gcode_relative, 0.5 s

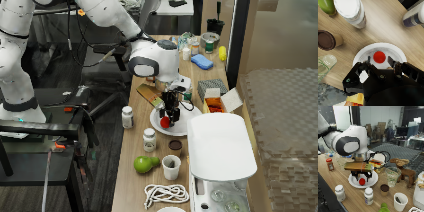R 575 -9 33, 1 0 -100, -58 82 0, 61. Camera 582 -1122 973, -3 79 -61, 100 4 0

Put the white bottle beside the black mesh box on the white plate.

G91 G1 X46.9 Y94.6 Z67.0 A-0.1 B0.1 C-20.4 S56.4
